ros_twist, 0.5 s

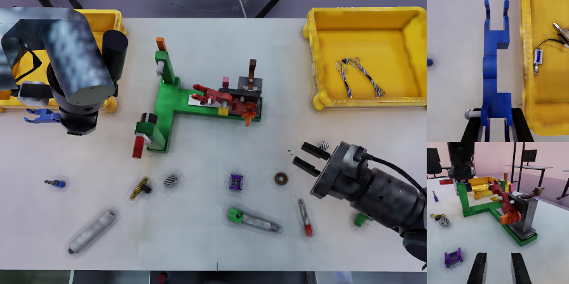R 263 -180 125, 56 80 -20, 82 -57 1, 24. L 357 309 97, 1 44 -90, 100 -1 1, 28. Camera 143 3 602, 29 0 -96, 1 -100 0

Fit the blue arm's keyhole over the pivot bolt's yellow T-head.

right_twist: {linear: {x: 0.000, y: 0.000, z: 0.000}, angular: {x: 0.00, y: 0.00, z: 0.00}}
right_gripper: {position: 0.024}
left_twist: {linear: {x: 0.002, y: -0.169, z: 0.081}, angular: {x: -0.38, y: 0.16, z: -0.45}}
left_gripper: {position: 0.000}
